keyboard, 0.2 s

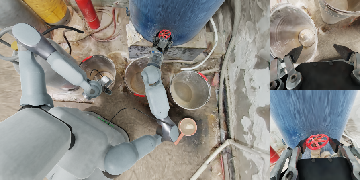R 181 678 475, 34 14 93, 94 0 -34, 68. L -220 956 207, 3 96 26, 72 16 -67, 101. Camera 1325, 0 98 18, 100 0 0

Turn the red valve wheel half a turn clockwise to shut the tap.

R> d1 s1 e6 x6
